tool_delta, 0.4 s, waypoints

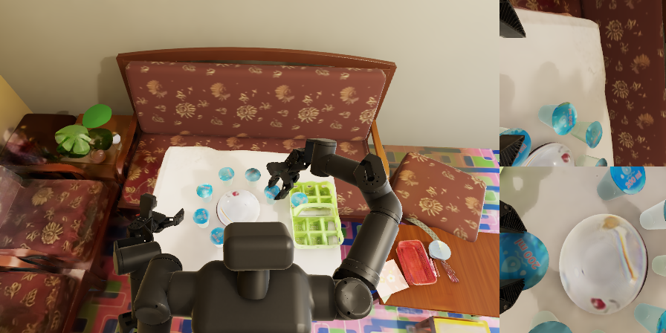R 104 1144 622, -39 90 -17, -41 0 91, 54. L -303 1082 528, 26 58 77, 95 -3 -31, 108. Camera 1232, 0 84 55, 100 0 0

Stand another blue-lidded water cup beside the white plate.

R493501512499500502489
